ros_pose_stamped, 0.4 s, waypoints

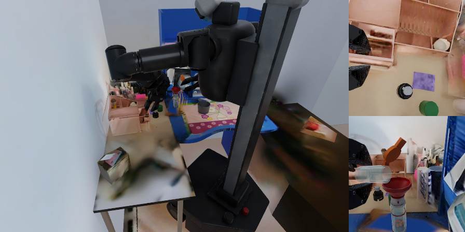R 323 -95 189, 66 66 -36, -24 -27 -93, 30. L 356 194 128, 45 7 -89, -47 -83 -31, 23. Camera -418 845 795, 54 -61 -58, -75 -66 0
right_pose: {position: {x: 0.3233, y: -0.0946, z: 0.1886}, orientation: {x: -0.765, y: 0.307, z: -0.224, w: 0.520}}
right_gripper: {position: 0.0299}
left_pose: {position: {x: 0.3562, y: 0.1939, z: 0.1277}, orientation: {x: -0.933, y: 0.275, z: -0.210, w: 0.102}}
left_gripper: {position: 0.0229}

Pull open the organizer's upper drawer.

right_pose: {position: {x: 0.2685, y: -0.1309, z: 0.1525}, orientation: {x: -0.872, y: 0.047, z: -0.326, w: 0.362}}
right_gripper: {position: 0.0000}
left_pose: {position: {x: 0.3551, y: 0.1941, z: 0.1233}, orientation: {x: -0.933, y: 0.276, z: -0.208, w: 0.102}}
left_gripper: {position: 0.0240}
